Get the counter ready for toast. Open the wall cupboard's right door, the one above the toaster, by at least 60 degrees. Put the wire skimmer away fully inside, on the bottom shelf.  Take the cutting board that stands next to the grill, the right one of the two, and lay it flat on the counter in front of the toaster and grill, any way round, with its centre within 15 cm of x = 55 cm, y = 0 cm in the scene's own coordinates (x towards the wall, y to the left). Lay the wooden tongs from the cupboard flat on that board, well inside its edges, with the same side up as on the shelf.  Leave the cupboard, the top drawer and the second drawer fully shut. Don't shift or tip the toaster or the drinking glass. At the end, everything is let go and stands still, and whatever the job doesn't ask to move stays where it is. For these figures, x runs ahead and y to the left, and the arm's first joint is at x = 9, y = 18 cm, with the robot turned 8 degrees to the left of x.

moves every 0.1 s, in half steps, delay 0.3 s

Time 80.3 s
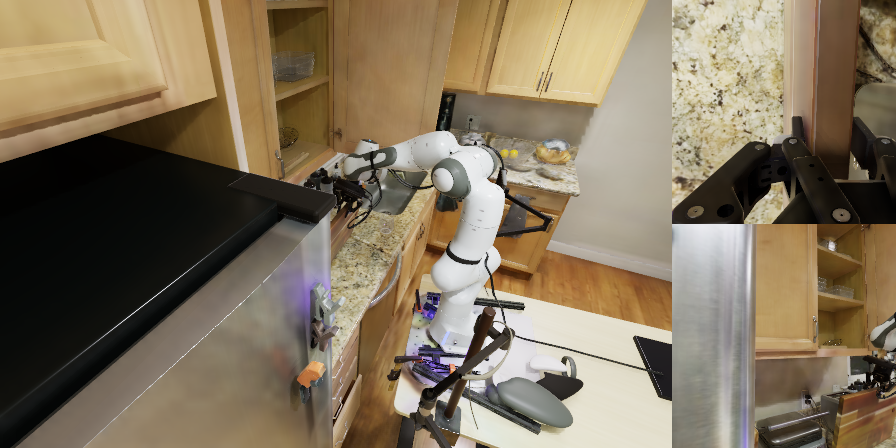C535 R505702558468594494413473541034e591603468

R586522443517498530476
R588526442519500533476
R588530442519500533476
R562518454516500524490
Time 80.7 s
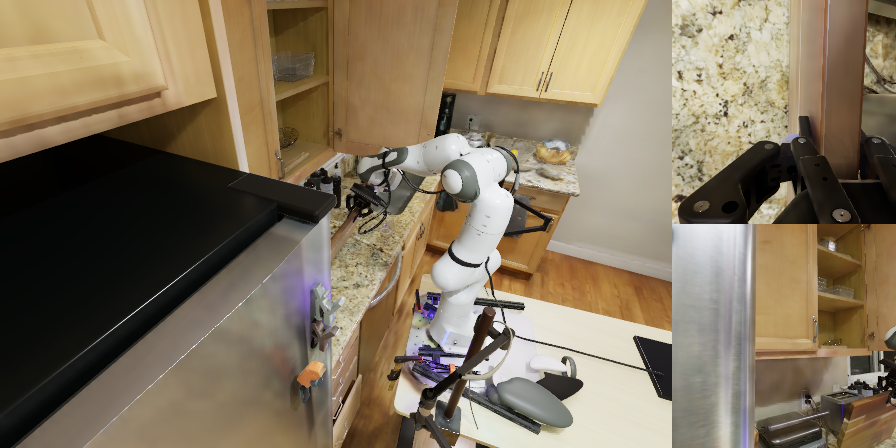C535 R515705554454589494417459539024e597601460

R556520457516500524490
R548518462516498527490
R532506468514498523490
R536514466515498526490
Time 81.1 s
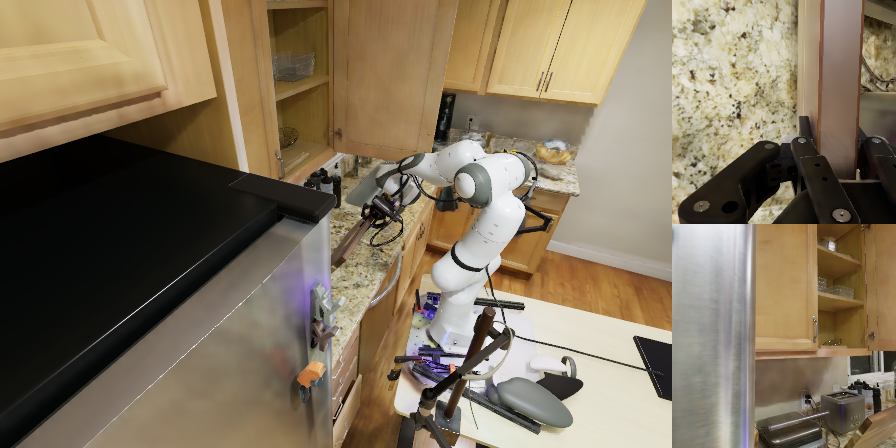C535 R529713547440580502425444535024e604600452

R540522466515498528490
R530514472513498525490
R533522471513498527490
R533528471514498530490
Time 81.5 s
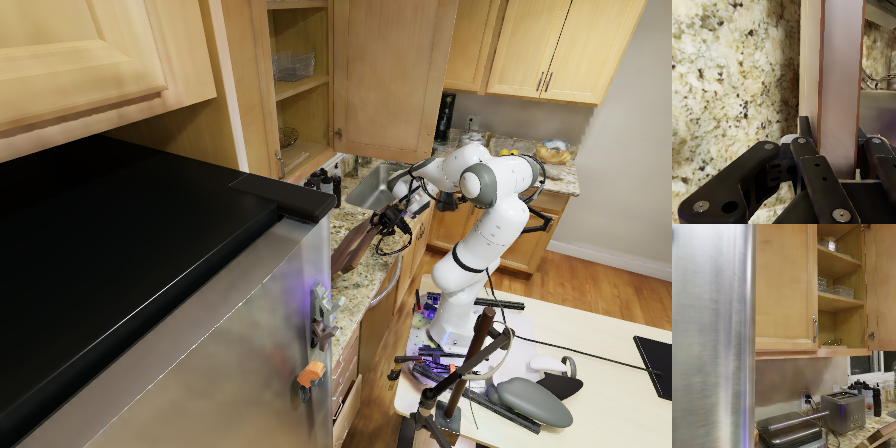C535 R535718544432573506432434532024e607600450

R524520477513496525490
R526530478513496527490
R524538480516494531490
R526548481516494534490
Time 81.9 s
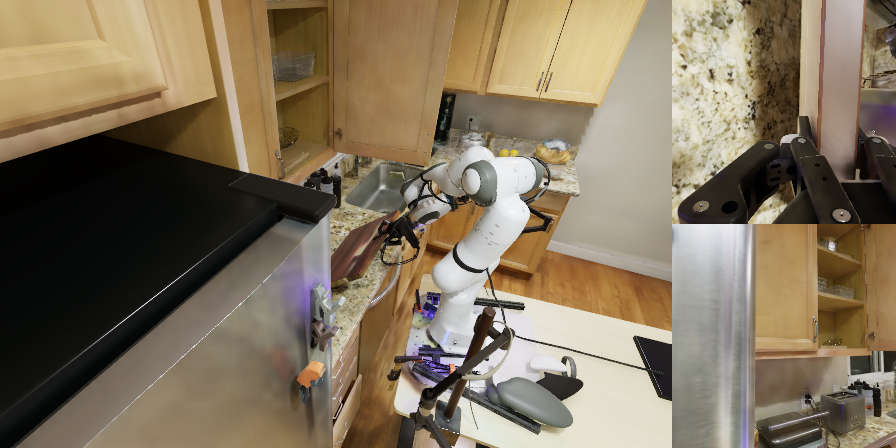C535 R542725540424564511441425529024e609601452

R527556484517494537490
R522558488518494535490
R518558490516494534490
R510558495512492526514
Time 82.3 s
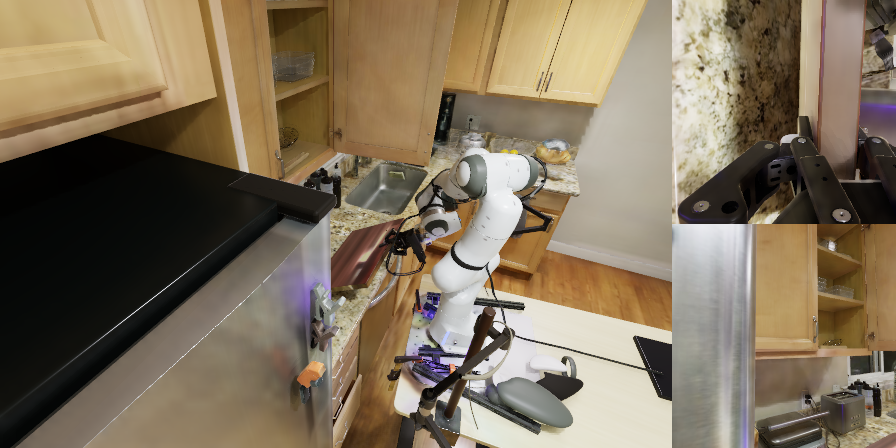C535 R548733537416552515452416524024e608601461

R507558500507490519508
R500560504500486507518
R493554507496486502512
R486542515496486502519
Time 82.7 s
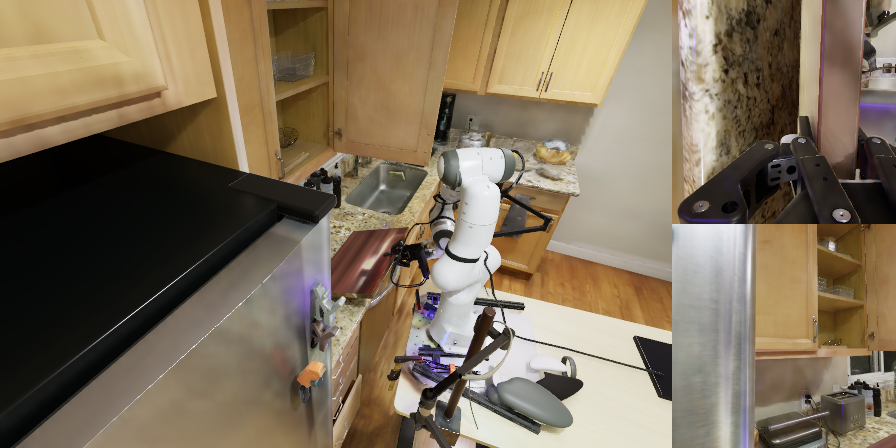C535 R553743534410540518463409518027e600605479

R481536514494486501510
R475528517494488501517
R473524516494488501508
R469522516494488501514
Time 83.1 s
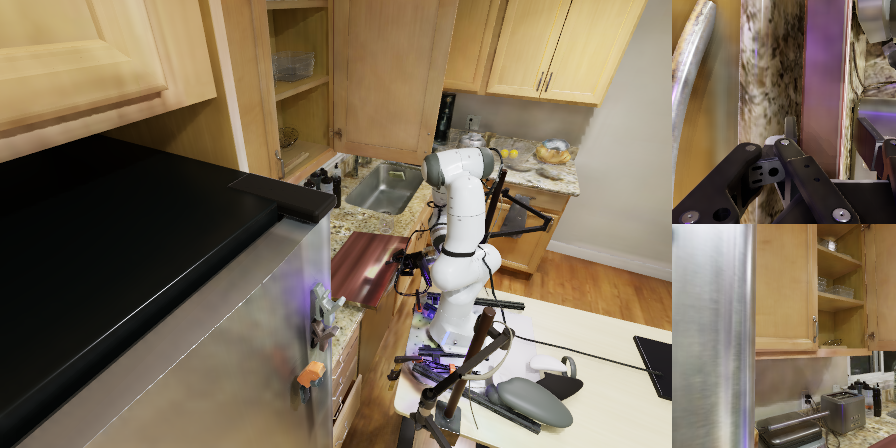C535 R556757532412545512457412519051e593613494

R467520515493490500507
R465510514493492503507
R468506513493494503507
R465498514492494505507
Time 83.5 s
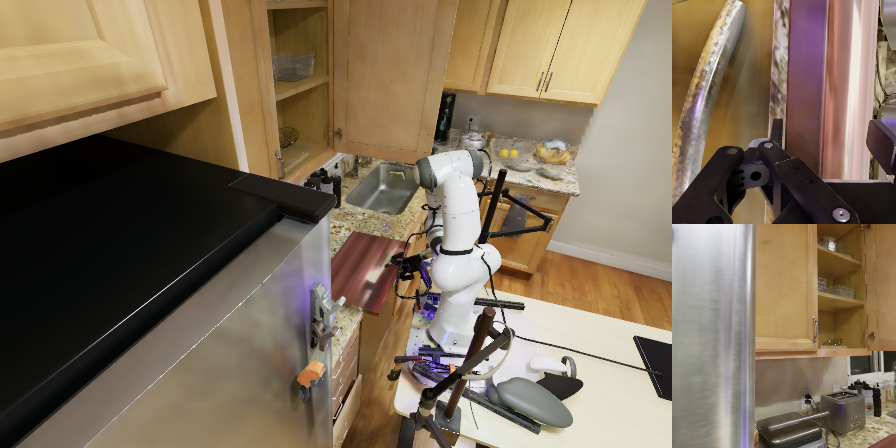C535 R556764533413549507453414520064e589617500

R465494514492494505507
R466494512493496503500
R472498503493496503500
R473502502492496502500
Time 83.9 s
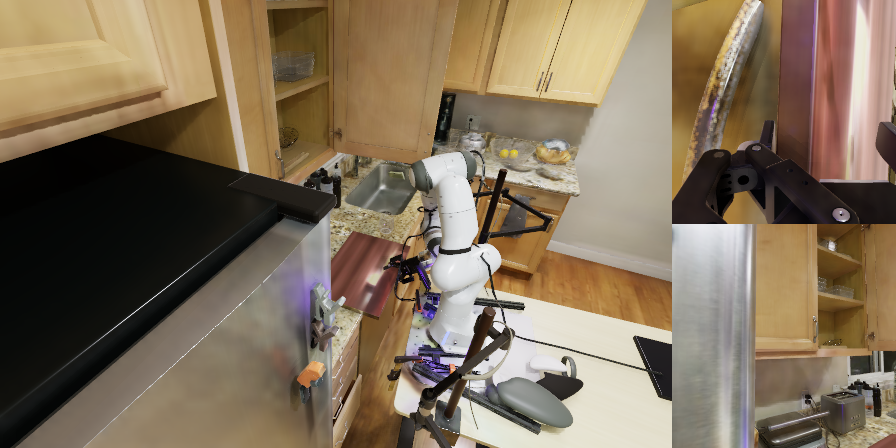C535 R555768534414551504451415520073e587621504

R473508502492494502500
R473512502493494500500
R474510500493494500500
R478508498493496500500
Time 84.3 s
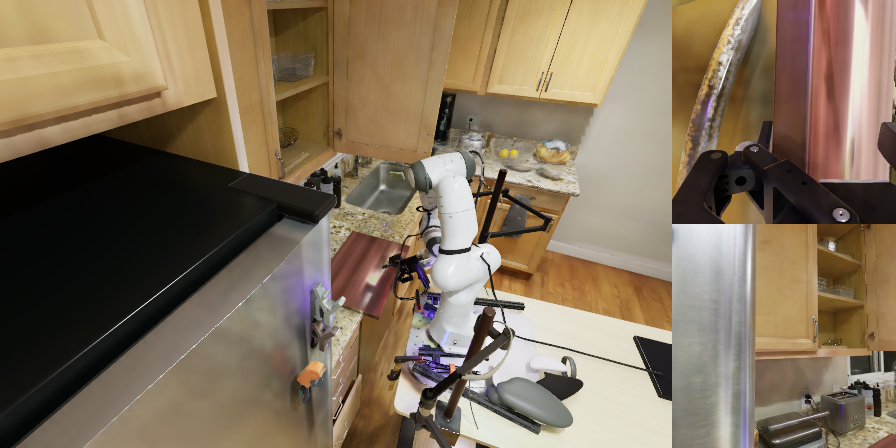C535 R554769535414551503451415521074e586621504

R478504498493496500500
R479502496493496500500
R479502496493496500500
R479502496494496501500
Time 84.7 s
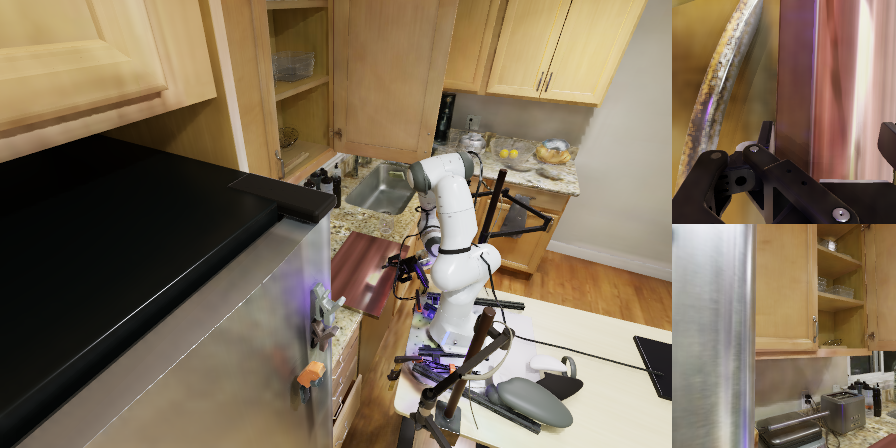C535 R553770535414551502450416521074e585622505

R479500496494496501500
R481498497496496502500
R485496498
R489496498
